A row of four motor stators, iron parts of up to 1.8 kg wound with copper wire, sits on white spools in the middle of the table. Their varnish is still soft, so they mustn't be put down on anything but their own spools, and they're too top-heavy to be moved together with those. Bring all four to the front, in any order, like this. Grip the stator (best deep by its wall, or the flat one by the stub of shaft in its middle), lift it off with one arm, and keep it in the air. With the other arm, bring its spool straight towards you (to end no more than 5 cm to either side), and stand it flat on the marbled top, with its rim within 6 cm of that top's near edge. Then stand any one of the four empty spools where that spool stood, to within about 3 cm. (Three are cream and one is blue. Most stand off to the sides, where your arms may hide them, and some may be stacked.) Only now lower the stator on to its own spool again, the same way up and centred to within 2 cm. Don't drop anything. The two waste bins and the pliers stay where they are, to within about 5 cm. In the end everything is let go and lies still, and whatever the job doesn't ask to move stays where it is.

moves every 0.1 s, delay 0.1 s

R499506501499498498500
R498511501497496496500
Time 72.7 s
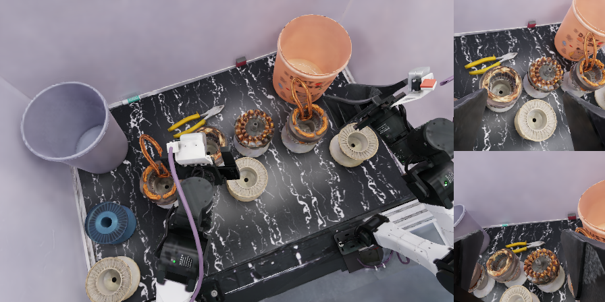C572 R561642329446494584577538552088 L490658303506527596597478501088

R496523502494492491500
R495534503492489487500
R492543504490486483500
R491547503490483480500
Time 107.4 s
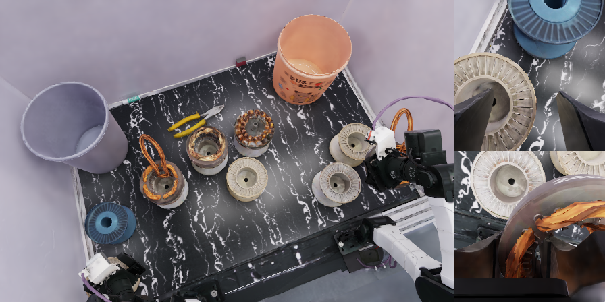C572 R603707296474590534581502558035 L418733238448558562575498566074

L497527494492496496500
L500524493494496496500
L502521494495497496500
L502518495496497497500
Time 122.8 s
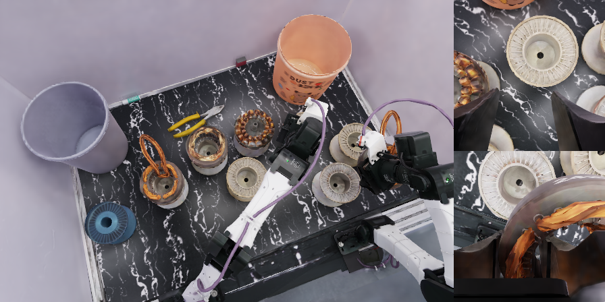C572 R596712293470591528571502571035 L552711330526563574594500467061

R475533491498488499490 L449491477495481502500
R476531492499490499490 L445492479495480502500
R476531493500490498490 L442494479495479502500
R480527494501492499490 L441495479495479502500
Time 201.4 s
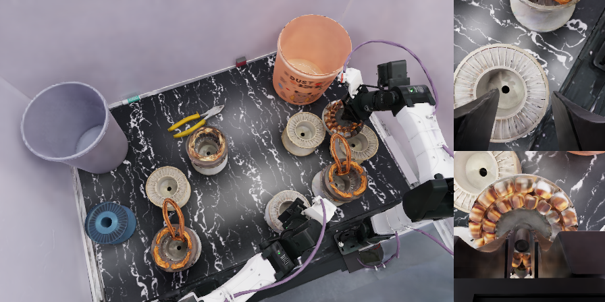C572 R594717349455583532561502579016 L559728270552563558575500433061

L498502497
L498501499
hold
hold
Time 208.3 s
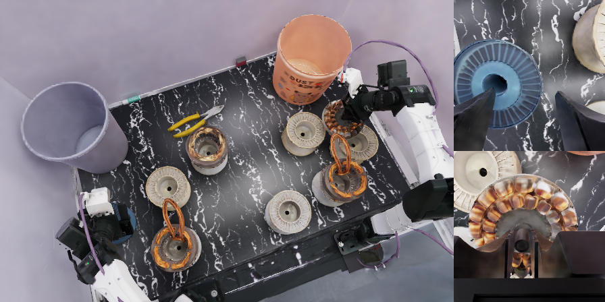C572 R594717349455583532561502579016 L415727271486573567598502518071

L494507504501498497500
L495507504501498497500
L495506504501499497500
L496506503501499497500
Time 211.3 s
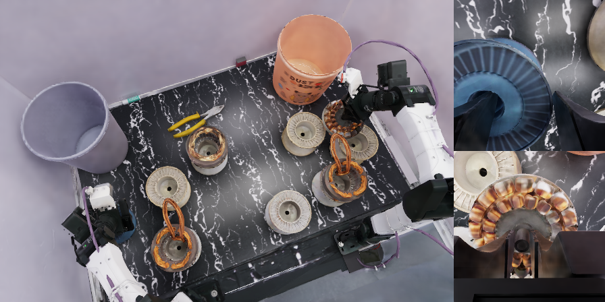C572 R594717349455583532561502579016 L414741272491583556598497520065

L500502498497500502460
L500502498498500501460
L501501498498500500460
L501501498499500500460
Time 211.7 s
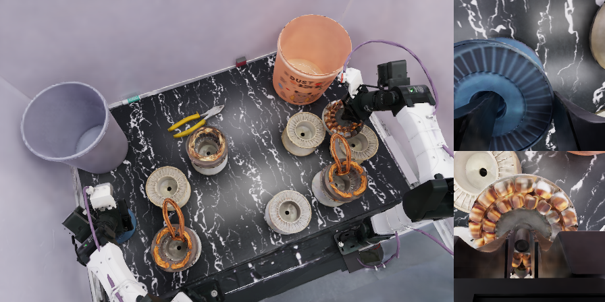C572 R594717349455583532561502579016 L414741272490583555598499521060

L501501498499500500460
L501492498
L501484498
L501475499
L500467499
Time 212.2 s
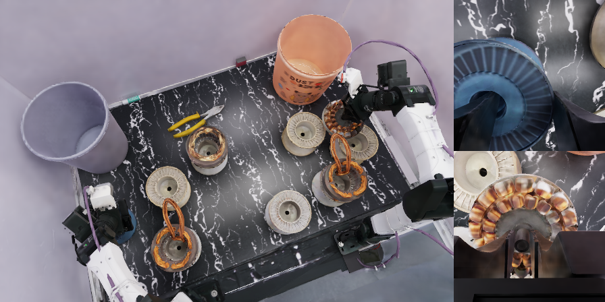C572 R594717349455583532561502579016 L414741271490584553598498521060

L498469502
L498474503503501502490
L499482503503501502490
L499484503503501502490
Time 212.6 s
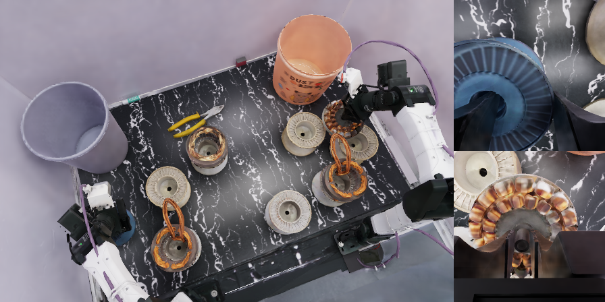C572 R594717349455583532561502579016 L414737270491586551598497521060

L497483505504501503490
L496482506505501503490
L495483506505501504490
L497485505504501503490
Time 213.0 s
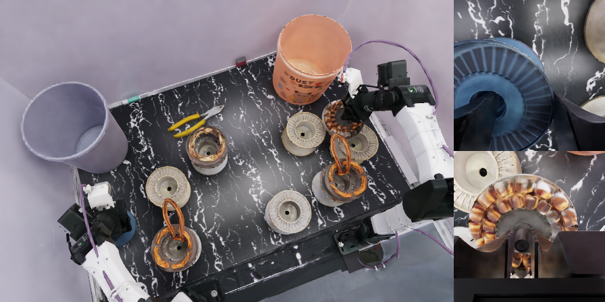C572 R594717349455583532561502579016 L414735271491585551598498521060

L498490503503501502490
L500496502
hold
L501502501
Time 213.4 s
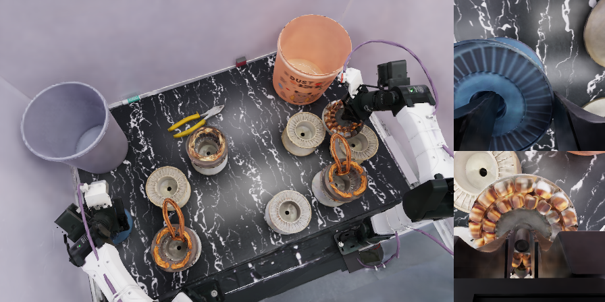C572 R594717349455583532561502579016 L413732272489584554598500521060

L501502500
L501502500
L501503500
L500502500
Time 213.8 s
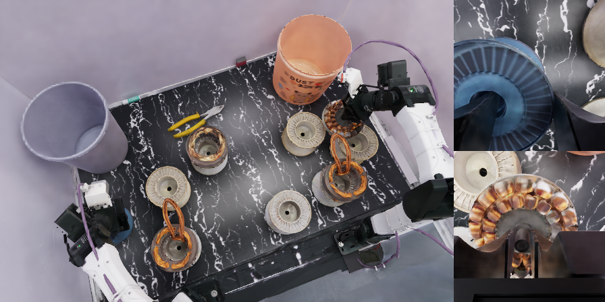C572 R594717349455583532561502579016 L414732272489584554598499520060

L500503499
L500502499
L500502499
L500502500
L504494503
L507485506501502500490
L516468513501504500490
L522452520503505500490
L531441526504506501490
L539440525504506500490
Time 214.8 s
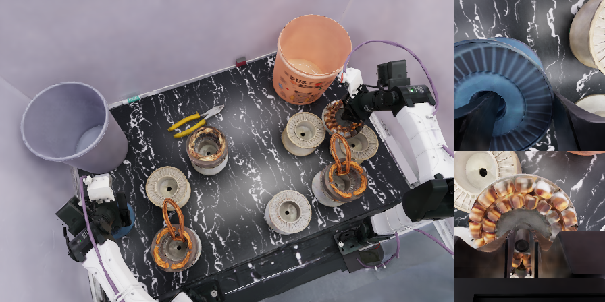C572 R594717349455583532561502579016 L418722278492582557599501512060

L548446524503506498490
L551451522501505498490
L547462519500503498490
L542472516500501499490
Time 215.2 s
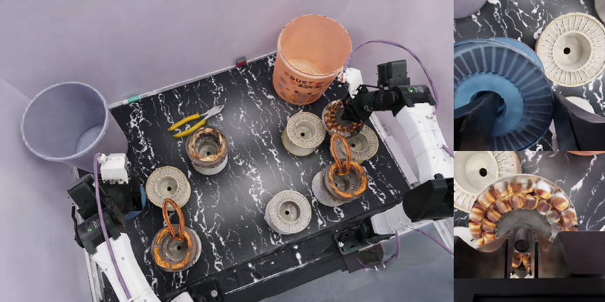C572 R594717349455583532561502579016 L434705289500578562600500499060

L536480514499499499490
L522489508498497499490
L522487511499497500490
L523488515500498500490
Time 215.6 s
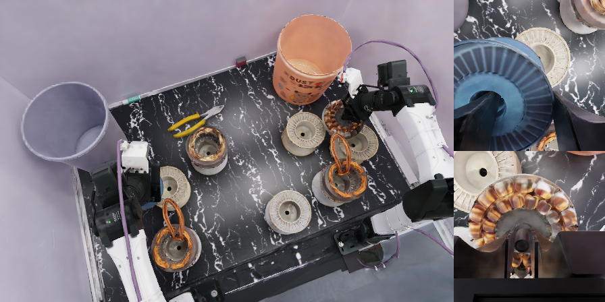C572 R594717349455583532561502579016 L447699293504578563600499494060

L530489519500499500490
L523492517
L523494516500498500490
L524494517500497500490
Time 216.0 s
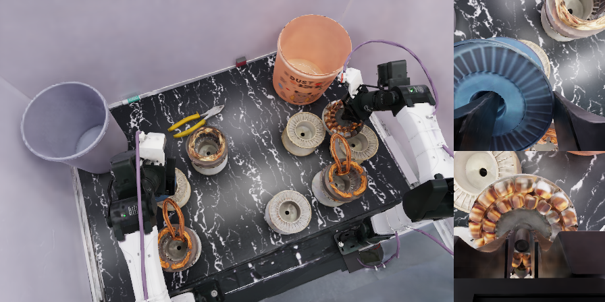C572 R594717349455583532561502579016 L457696297508577564599499489060

L530492520501498501490
L525493517
L525493517501498501490
L525493517502497501490
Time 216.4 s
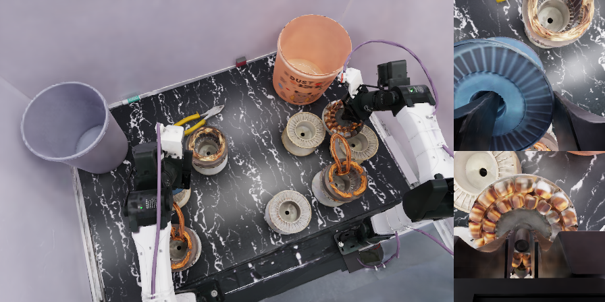C572 R594717349455583532561502579016 L468694301512576564599498484060

L531491520502498501490
L525494517
L526494517502498500490
L526495517502497500490
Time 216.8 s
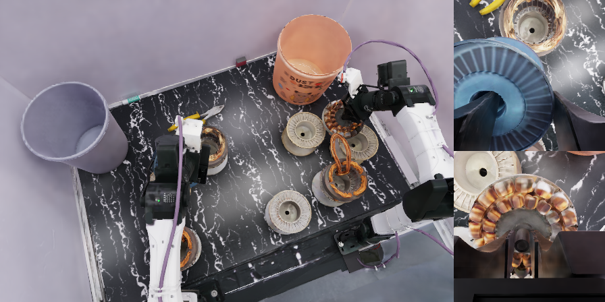C572 R594717349455583532561502579016 L478692304515575564598498479060

L533494519503498501490
L527495516503498501490
L529496515503498501490
L528495516503497501490
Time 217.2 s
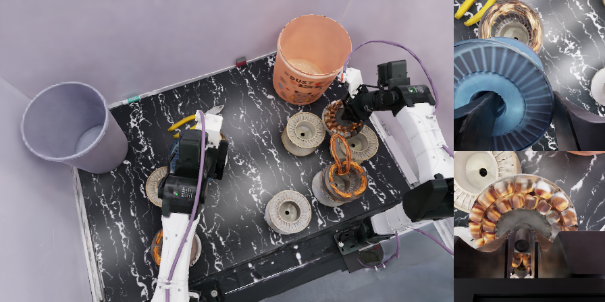C572 R594717349455583532561502579016 L490691306518575564597498475060

L534492520504497501490
L527494518504497500490
L529497515503497500490
L528498514503496500490
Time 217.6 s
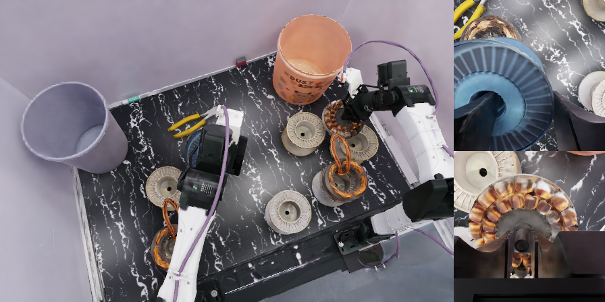C572 R594717349455583532561502579016 L501690309521574564596498471060

L535496518504496501490
L529497516504497501490
L530501516503497501490
L529503516503497501490
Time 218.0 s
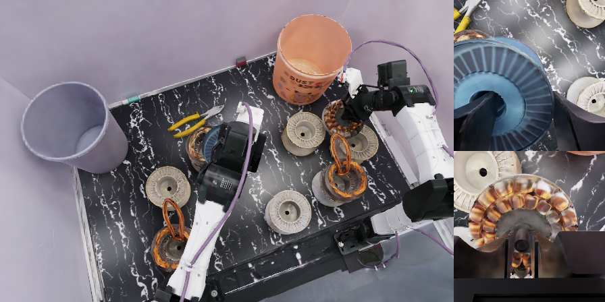C572 R594717349455583532561502579016 L513689311523573565594499467060

L534503520504497500490
L527503518503497500490
L528508519503498500490
L527511523503498500490
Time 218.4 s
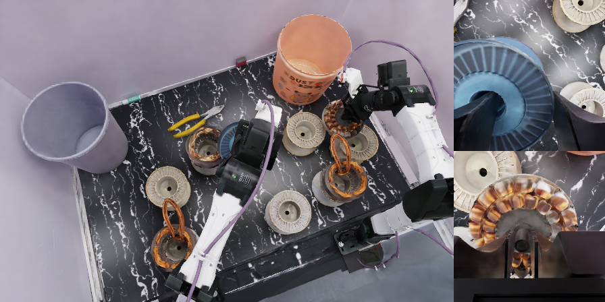C572 R594717349455583532561502579016 L523692314526572564593499464060

L532515526503499501490
L524512524503498501490
L521518525502499501490
L514523526502499501490
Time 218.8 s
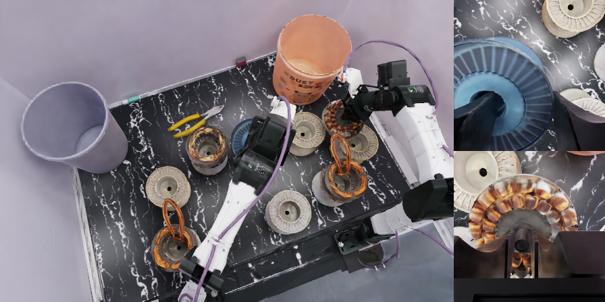C572 R594717349455583532561502579016 L531698318527574561592499461060

L514528530502499500490
L512522526
L507527527501500500490
L502530527501501501490
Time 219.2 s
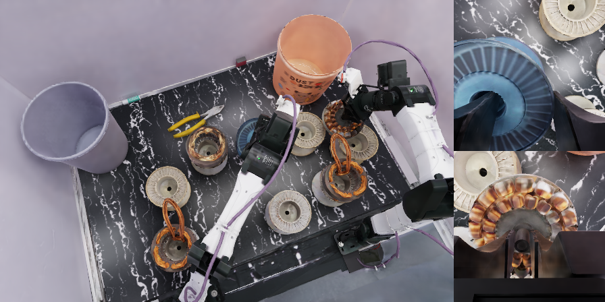C572 R594717349455583532561502579016 L535707323527576559591499460060

L499537530500502502490
L497533527
L495539527499501503490
L495541526498501503490
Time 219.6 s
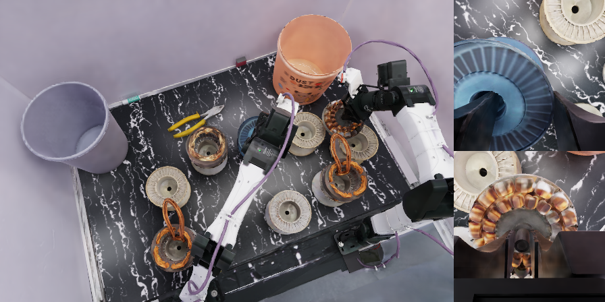C572 R594717349455583532561502579016 L534715328527578556591499457060

L495546527498502503490
L495538524
L495537524500501502490
L496535524501501501490
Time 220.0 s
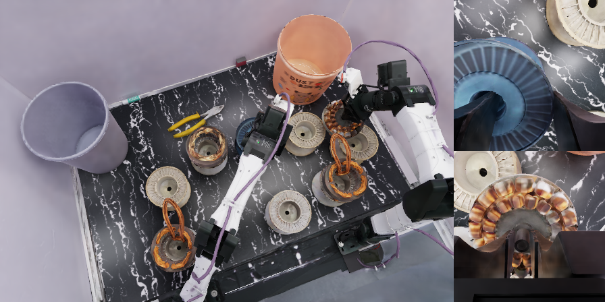C572 R594717349455583532561502579016 L534727332527582551589499455060

L498532523
L498533521
L498532517501499502490
L498528514
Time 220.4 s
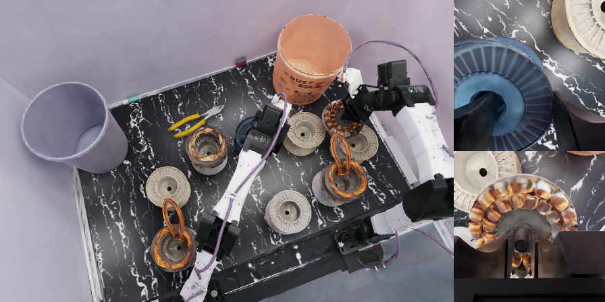C572 R594717349455583532561502579016 L534734336528581551588498453060

L498525513
L497520511501499501515
L496515509501499501515
L496513508501499501514
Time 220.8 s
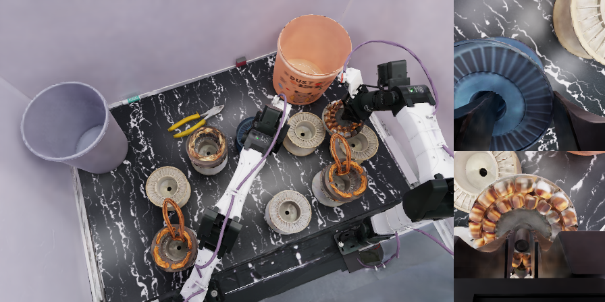C572 R594717349455583532561502579016 L535737338529581551588499453073

L495513506
L494514505500498502500
L493515504499498502500
L493514503499498502500
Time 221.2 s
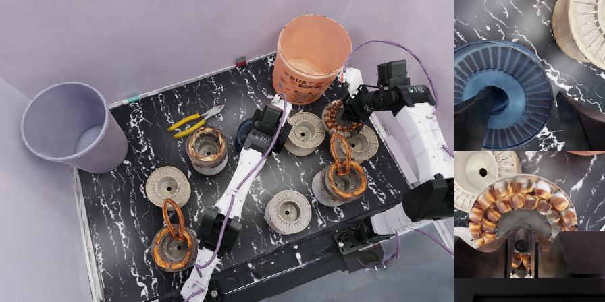C572 R594717349455583532561502579016 L535738339529580552588499452074

L494505502
L496495501501498501500
L497482499503499500500
L498471498505499498500
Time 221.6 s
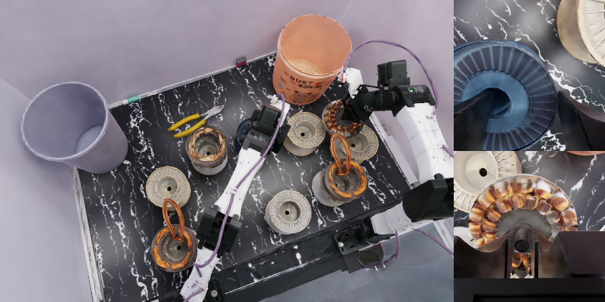C572 R594717349455583532561502579016 L534739339529580552588499453074

L498465498506499498500
L497459498507499497500
L497460498507499498500
L497462498506499498500
L498466498506499498500
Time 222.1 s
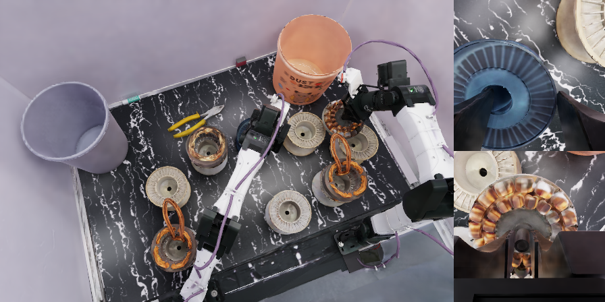C572 R594717349455583532561502579016 L534736339529579554588499453074

L499471498505499498500
L498472498505499498500
L499471499505499498500
L499472499505499498500
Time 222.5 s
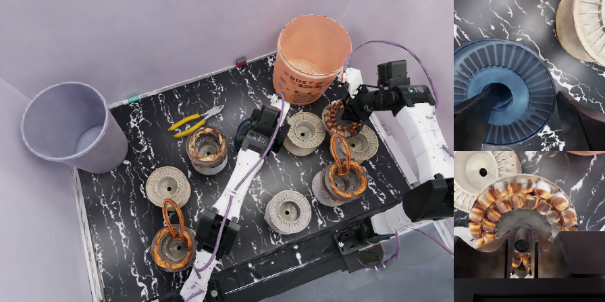C572 R594717349455583532561502579016 L534734339530579554588499453074

L499479500504499499500
L500490500
hold
L501507500
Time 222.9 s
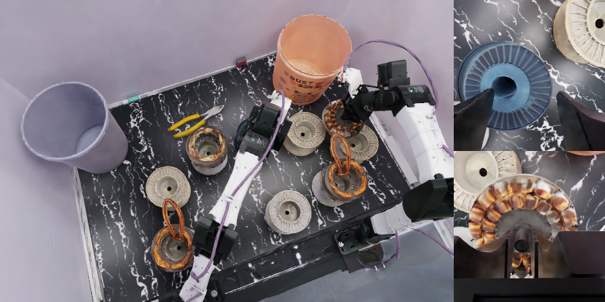C572 R594717349455583532561502579016 L533727339530575558589500454074

L501506500
L501507500
L502506500
L501506500
L501506500
L501506500
L501506500
L501506500
R492498502 L497501495
R483497505 L492494489
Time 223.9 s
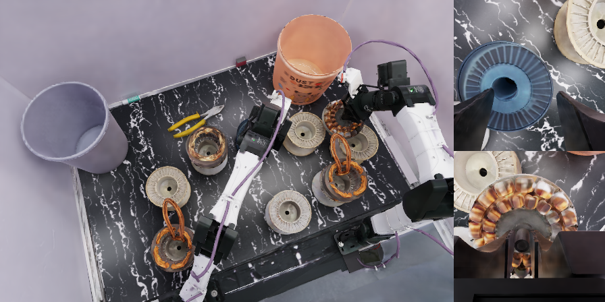C572 R594717349455583532561502579016 L533728339530576558589500454074

R470495505500499500490 L483483482498501500500
R458493506 L475474475
R460494506501499501490 L474464477
R463498501 L469454478502502499500
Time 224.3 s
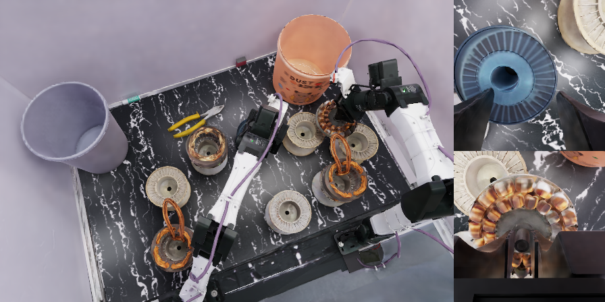C572 R582714348453583530557502582016 L527726335528579555589500455074

R468501498500501500490 L468453478501503500500
R470502496 L467461476499505501500
R472503491502502499490 L462469474496505502500
R470503485503501500490 L459471475496505501500
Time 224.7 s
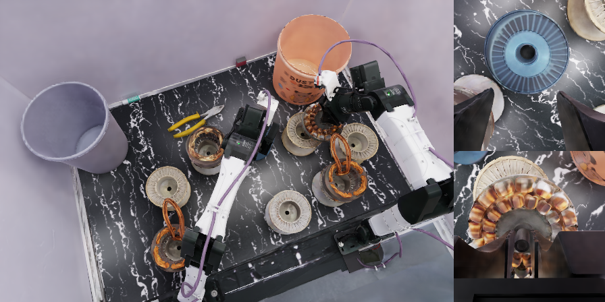C572 R574714345453583528556504583016 L519718331527579555589501455074

R472503481503501501490 L459470475497505501500
R475501473504502500490 L458472477498506501500
R477496468505502501490 L458475478498506501500
R481493473506503501490 L465480480498506500500
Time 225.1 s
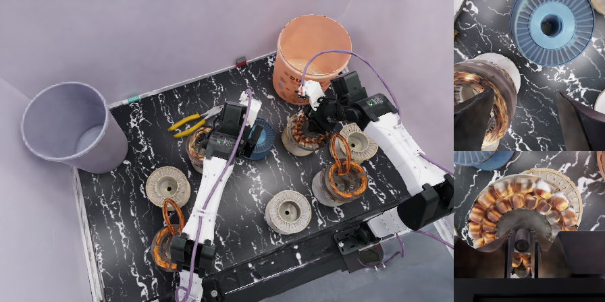C572 R564718336452584524552505585016 L506715328525583550589500454074

R481492473506502502490 L472487483498506500500
R481495474506503501490 L479490484499506500500
R484499478506503501490 L486490486500506500500
R485500474505503500490 L492489487501505499500
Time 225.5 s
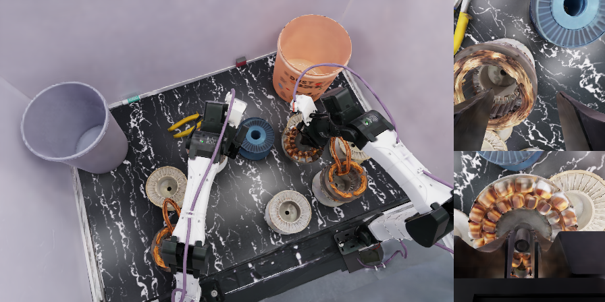C572 R558716325450583524550505587016 L497714326525584547588500453074

R485500471505503501490 L496489487500504499500
R487499477506504501490 L499491488500504499500
R487498474506504501490 L500491488500504498500
R487497473506504501490 L500490490501503498500
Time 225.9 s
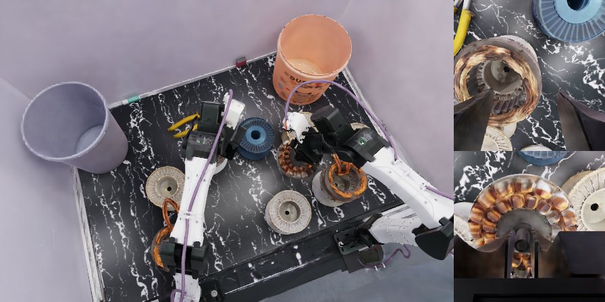C572 R553717313450584521547506588016 L496714326525585547588501452074

R490498478507505501490 L500490490501503498500
R491500475506505501490 L499491491
R493500473506506501490 L499493494
R494501479506506501490 L500498497
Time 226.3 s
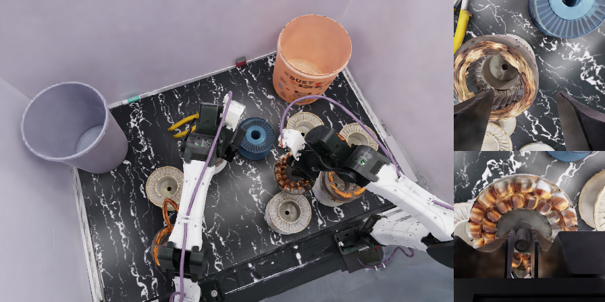C572 R549716299449584521544505590016 L496711323528583548586500450074

R495502476505506500490 L500503499
R496502474505506500490 L500505500
R498504478505507499490 L500504500
R501506478505507499490 L500503501
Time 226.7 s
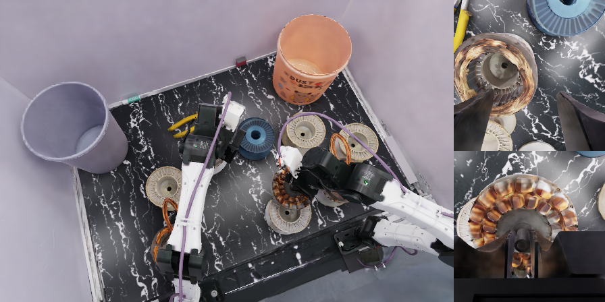C572 R547715288448583520542505591016 L496711323528584547586499449074

R504506483504508498490 L500503501
R504507489505508498490 L500503501
R504506494506508498490 L500503501
R503506498506508498490 L500503501
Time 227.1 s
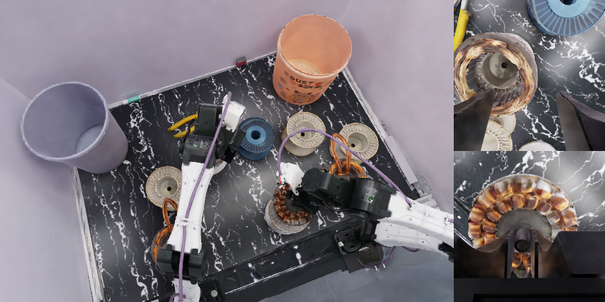C572 R548716279448584517541506591016 L496711323528584547586499449074

R502506501507508498490 L500502501
R502506503506508498490 L500502501
R502506505507508499490 L500502501
R502507505507508499490 L500502501
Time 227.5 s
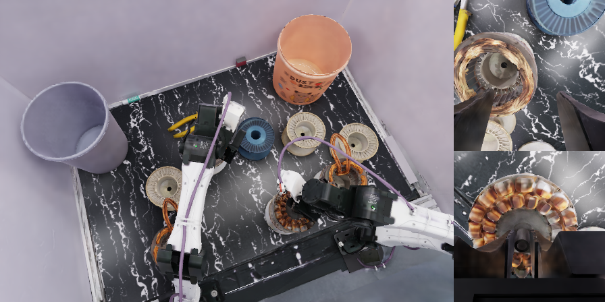C572 R548716275449584517541506591016 L496711323528584547586499449074

R502507505507507499490 L500501502
R502506505507507498490
R501506509507507498490
R500506512507507499490
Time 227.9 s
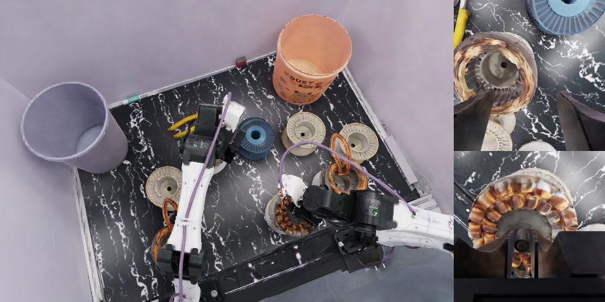C572 R549716272450585517541506591016 L496711323528584547586499449074

R500505514507507499490
R500505515507507499490
R500505515507507499490
R500505515508507499490
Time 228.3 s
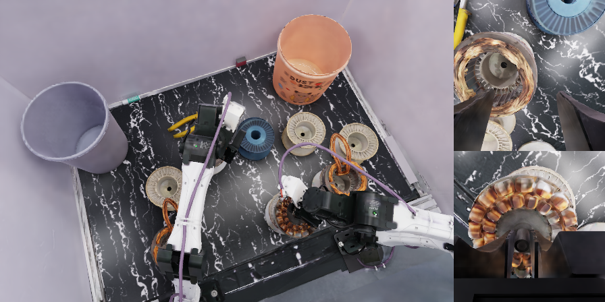C572 R549716272450585517542506590016 L496712323528584546586499449074

R499505514507506499490
R498503513507505500490 L500497501
R496500510506503501490 L500497501
R495498508504502502490 L500497500
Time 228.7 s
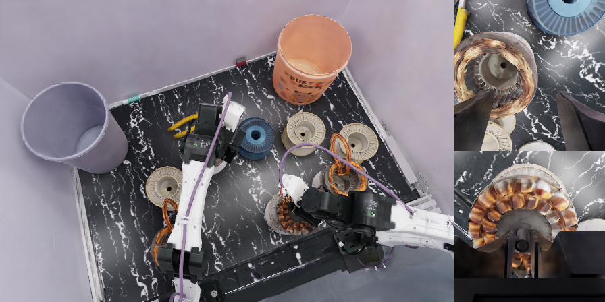C572 R550718274453585523546502589016 L496712323528584546586499449074

R495498505503501502490
R497499503
hold
hold
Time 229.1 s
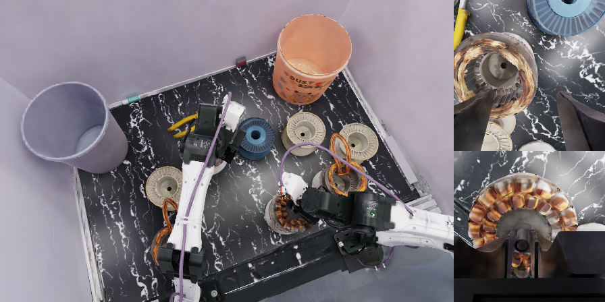C572 R549717275451583526547501588016 L496712323528584546586499449074

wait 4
R499505500
R498510500
R496516500
R495520500
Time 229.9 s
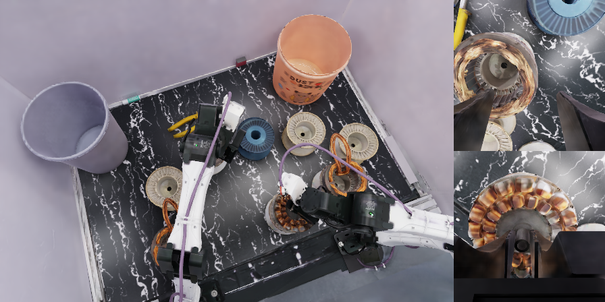C572 R549720275452584525547500588016 L496712323528584546586499450074

R494517500
R494514501
R494509501
R494508501
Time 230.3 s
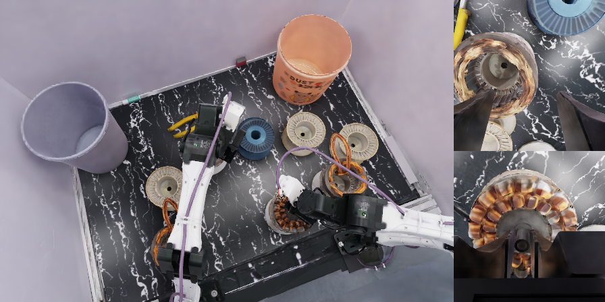C572 R548724275452584525547500588016 L496712323528584546586499450074

R495508501500500501525
R497507500500500500525
R499507499499500499523
R514519495497499490500
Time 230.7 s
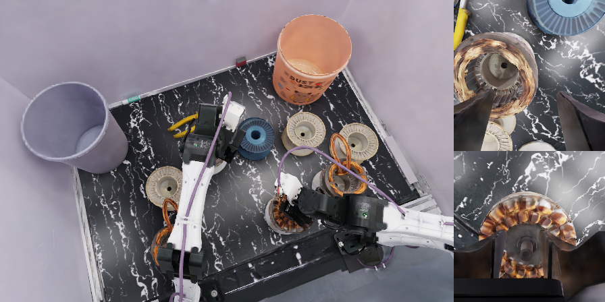C572 R542719278440575530547503588039 L496712323528584546586499450074

R522529493495499484500
R525532492495499482500
R526532491494499482500
R526524491496499484500
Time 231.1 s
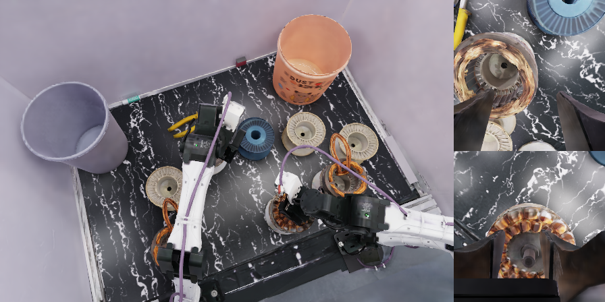C572 R541719278440574530547503588039 L496712323528584546586499450074

R526514491497499488500
R524497492500499495500
R521483494503500500500
R520477495504500503500
